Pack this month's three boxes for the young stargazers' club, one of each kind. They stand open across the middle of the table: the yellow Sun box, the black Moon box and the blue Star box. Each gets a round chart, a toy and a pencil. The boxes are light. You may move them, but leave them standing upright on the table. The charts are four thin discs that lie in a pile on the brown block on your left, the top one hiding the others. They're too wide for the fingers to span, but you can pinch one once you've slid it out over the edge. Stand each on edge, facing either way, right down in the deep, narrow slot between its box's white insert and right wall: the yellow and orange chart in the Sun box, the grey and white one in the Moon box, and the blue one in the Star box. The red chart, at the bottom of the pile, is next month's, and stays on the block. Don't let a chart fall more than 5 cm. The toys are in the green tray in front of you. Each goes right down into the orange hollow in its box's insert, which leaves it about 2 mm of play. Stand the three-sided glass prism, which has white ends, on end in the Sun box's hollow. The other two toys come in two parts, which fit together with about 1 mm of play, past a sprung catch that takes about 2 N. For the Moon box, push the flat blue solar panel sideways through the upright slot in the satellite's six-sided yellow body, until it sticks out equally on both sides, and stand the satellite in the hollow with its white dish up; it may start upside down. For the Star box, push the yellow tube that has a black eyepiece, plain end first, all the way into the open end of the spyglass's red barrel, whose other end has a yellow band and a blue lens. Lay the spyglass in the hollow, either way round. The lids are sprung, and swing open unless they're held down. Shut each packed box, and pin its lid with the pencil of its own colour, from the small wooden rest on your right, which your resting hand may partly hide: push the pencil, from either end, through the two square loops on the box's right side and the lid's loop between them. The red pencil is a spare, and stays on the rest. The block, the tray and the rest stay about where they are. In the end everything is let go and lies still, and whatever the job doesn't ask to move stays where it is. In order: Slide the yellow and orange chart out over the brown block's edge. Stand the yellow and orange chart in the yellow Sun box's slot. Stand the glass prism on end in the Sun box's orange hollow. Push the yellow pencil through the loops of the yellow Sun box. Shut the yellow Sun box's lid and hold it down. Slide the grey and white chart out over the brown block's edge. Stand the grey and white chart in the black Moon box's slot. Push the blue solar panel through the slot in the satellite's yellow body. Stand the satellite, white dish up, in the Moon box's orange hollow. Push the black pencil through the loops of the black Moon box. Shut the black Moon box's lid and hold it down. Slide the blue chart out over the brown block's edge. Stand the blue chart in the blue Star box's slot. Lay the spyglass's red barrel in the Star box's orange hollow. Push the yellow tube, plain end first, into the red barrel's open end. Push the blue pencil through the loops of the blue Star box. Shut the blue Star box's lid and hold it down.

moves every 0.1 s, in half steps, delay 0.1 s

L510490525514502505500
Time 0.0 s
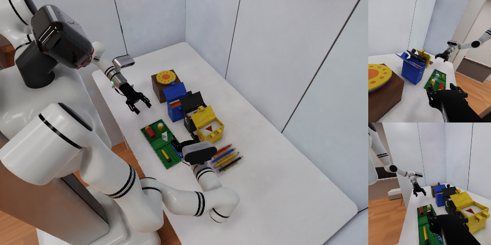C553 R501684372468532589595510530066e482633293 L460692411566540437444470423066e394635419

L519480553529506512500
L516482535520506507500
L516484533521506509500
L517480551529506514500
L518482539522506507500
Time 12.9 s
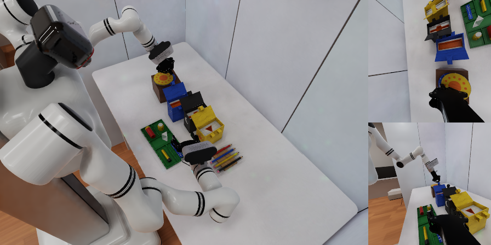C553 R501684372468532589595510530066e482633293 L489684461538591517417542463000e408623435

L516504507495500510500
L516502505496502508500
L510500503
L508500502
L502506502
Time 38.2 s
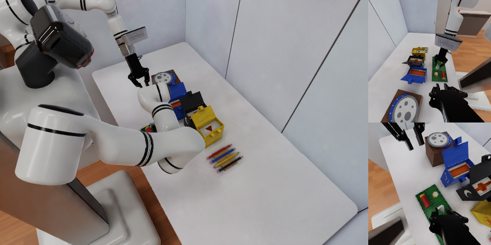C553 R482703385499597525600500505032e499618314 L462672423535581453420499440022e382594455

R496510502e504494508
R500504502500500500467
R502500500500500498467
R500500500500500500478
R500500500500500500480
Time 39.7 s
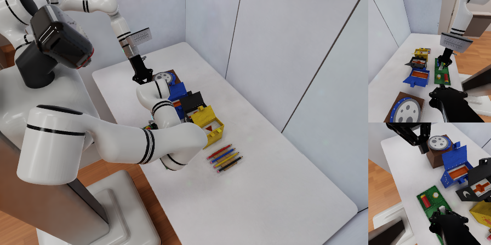C553 R482698386499597525600500505021e501615315 L469673421538580454423500436000e385595455

R544454493490492505490 L549504477498496498500
R558446496490492505490 L555502475498496496500
R536468496492498502490 L533502482
R532468498492496502490 L529502484498498498500
R540458494490492505490 L535504484498496498500
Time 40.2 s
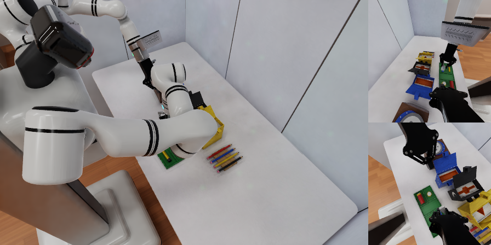C553 R490688385494598518599504510021e506606318 L479673417541579454426500433000e393598455

R556446497490494505490 L547502479498496496500
R534468496494498502490 L527502484
R532466498494496502490 L525502484498498498500
R540456496490492505490 L531502484
R556444499490494505490 L541502479498496498500
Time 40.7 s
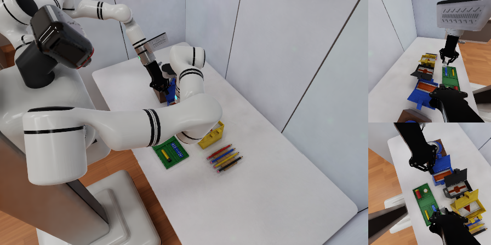C553 R500679383490599510598508516021e509598322 L487674414544578455428500431000e398600454

R530466498494498504490 L525500484
R538480502500502500490 L527502484500498498500
R554482503504500498490 L541504481500496498500
R570478504504502498490 L549502475498496498500e537522484
R563496510512508495490 L547502475498496498500e535522482
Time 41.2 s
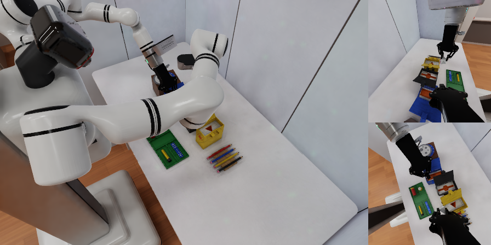C553 R513671383489599508598510517021e509591325 L496674411547577456431500428000e404602453

R555512513517512491490 L543502475498496498500
R546520505516510493490 L539502478498498496500
R538516502512508495490 L529502482
R524518503510506495490e501524478 L525502484498498498500
R516520501506504498490e497524484 L523502487
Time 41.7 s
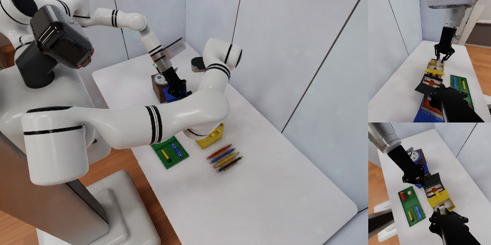C553 R525673386495598520599502511021e511592319 L505675407549575456434500425000e411605449

R508520500504502500490 L519504487
R506516502 L517502487500498500500
R504514502502500498490 L515500489
R504512502 L511500491
R502512500502502500490 L511502491
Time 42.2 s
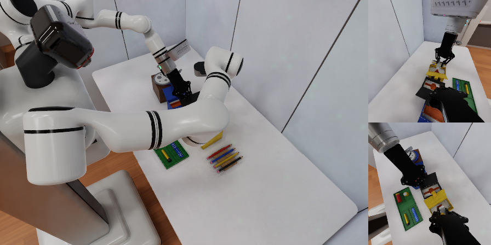C553 R527677386497597523600500509021e511596317 L509675406550575457435500424000e415606448

R504512500 L511502491498500498500
R504512500502502500490 L511502491
R502508500 L507500492
R500506498 L504498494
L502498494
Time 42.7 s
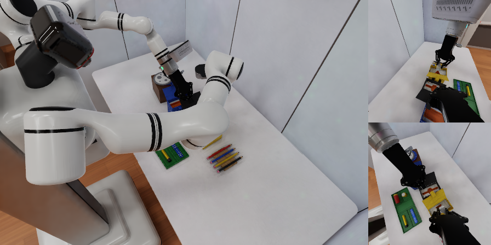C553 R528679386498597525600500508021e511597316 L511676405551574457435500424000e416606447

L502498496
L502498496
L502498496
L502498496
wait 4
R500504500
R500510500
R500514500
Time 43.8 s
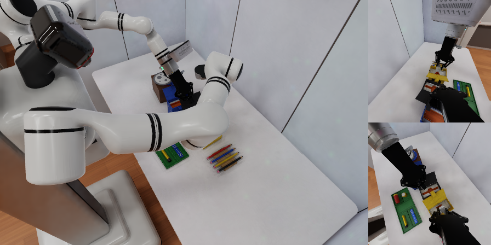C553 R528680386498597525600500508021e511598316 L512675404551574456435500424000e416606447

R502516498500498500490
R500514500
R500514500
R500512500
R502514498
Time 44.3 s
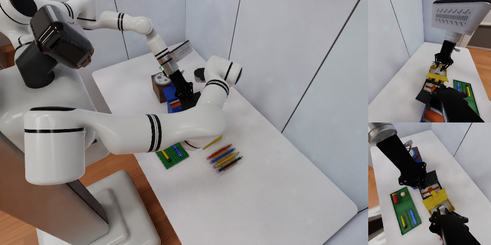C553 R528683386498597525600500509021e510599317 L512675404551574456435500424000e416606447

R502514498
R500514498
R500514500
R502514498
R502514498
